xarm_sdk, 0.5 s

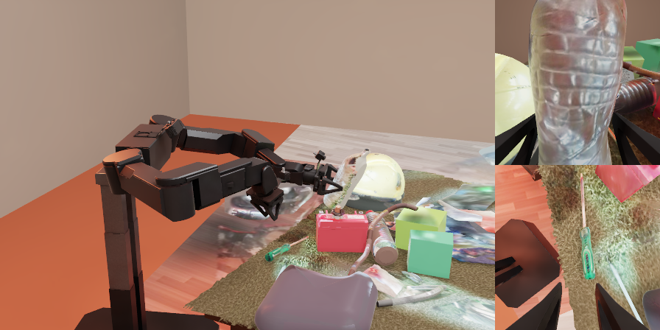R 550 -185 141, 19 24 -95, 77 -63 -1, 35. L 775 137 129, 98 -19 -10, -20 -97 -13, 77. Base. Camera 675 -1691 853, -12 93 -34, 99 13 0
right.set_servo_cartesian([550.3, -184.7, 141.0, -179.7, -17.8, 50.5])
right.set_gripper_position(295)
left.set_servo_cartesian([775.0, 137.1, 129.2, -128.0, -80.3, -63.5])
left.set_gripper_position(655)
base.move(0.0, 0.0, 0.0)

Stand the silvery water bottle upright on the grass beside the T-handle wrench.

right.set_servo_cartesian([550.4, -184.6, 141.2, -179.7, -17.8, 50.5])
right.set_gripper_position(306)
left.set_servo_cartesian([770.7, 139.5, 123.3, -6.8, -78.1, -188.8])
left.set_gripper_position(428)
